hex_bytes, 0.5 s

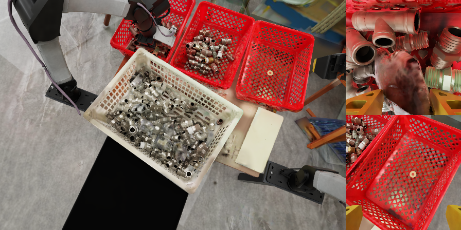R 440 492 296, -23 75 62, 97 11 22, 76. L -64 711 518, 20 96 20, -32 26 -91, 40. Camera 769, 1 96 27, 100 -1 0

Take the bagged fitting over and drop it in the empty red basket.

84C76989B88F82576233C7FD8047FE8167F17FCFED
